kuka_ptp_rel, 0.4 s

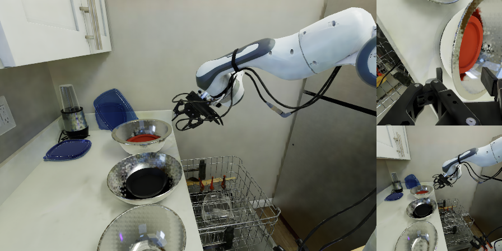R joints 14 10 12 -111 44 149 23, 357 -631 176, 57 -31 -76, 66 -37 65, 57. Camera 533 105 505, -26 -87 -41, -96 28 2

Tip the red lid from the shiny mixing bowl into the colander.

PTP_REL {A1 1.01, A2 4.31, A3 0.20, A4 2.49, A5 0.16, A6 2.22, A7 -0.51}
GRIP(56.3)
